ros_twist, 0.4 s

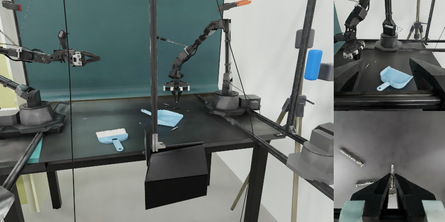R 185 -242 37, -1 -1 -100, -25 -97 1, 3. L 0 179 309, 1 -100 0, -100 -1 3, 65. Camera -1128 133 425, 92 -22 -32, -23 -97 0

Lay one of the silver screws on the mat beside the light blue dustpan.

right_twist: {linear: {x: -0.008, y: 0.054, z: 0.015}, angular: {x: 0.00, y: 0.03, z: 0.07}}
right_gripper: {position: 0.001}
left_twist: {linear: {x: 0.000, y: 0.000, z: 0.000}, angular: {x: 0.00, y: 0.00, z: 0.00}}
left_gripper: {position: 0.065}
